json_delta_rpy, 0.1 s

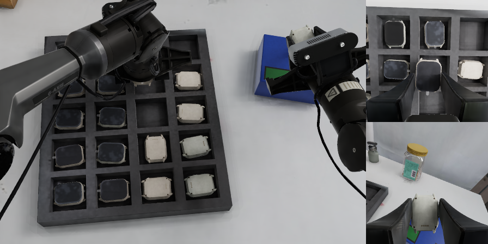R 378 -220 189, 93 15 -34, 25 -93 27, 37. L 379 39 81, 29 2 -96, 11 -99 2, 38. Camera -10 0 724, 41 -5 -91, -1 -100 5

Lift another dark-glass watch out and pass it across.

{"right": {"position": {"x": -2.6, "y": 31.9, "z": -4.3}, "rotation": {"roll": 2.4, "pitch": 5.0, "yaw": 3.3}, "grip": 0.26}, "left": {"position": {"x": -6.2, "y": 19.5, "z": 3.9}, "rotation": {"roll": -4.7, "pitch": 3.8, "yaw": 5.4}, "grip": 0.27}}
